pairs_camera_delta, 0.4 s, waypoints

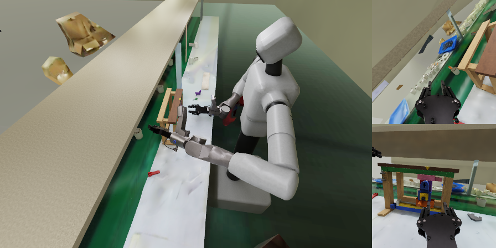R 30 -108 1230, -99 -7 -13, -3 -77 64, 43. L -164 16 840, -78 -30 54, 55 7 83, 31. Camera 906, 0 -70 -71

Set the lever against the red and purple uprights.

R: position x=+0 y=+0 z=+0 rotation rx=+0.0 ry=+0.0 rz=+0.0 grip=+1 | L: position x=-8 y=+69 z=-2 rotation rx=+15.4 ry=-4.0 rz=-21.3 grip=-1
